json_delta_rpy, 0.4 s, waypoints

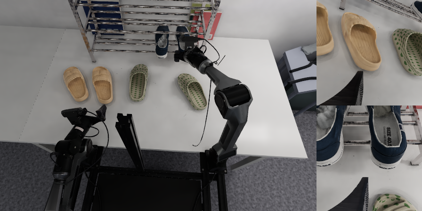R 482 -162 171, 69 0 -72, 2 -100 1, 87. L 167 266 139, 91 -15 -38, 0 -93 36, 100. Camera -200 -24 892, 47 0 -88, 4 -100 2

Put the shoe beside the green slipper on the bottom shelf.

{"done": true}
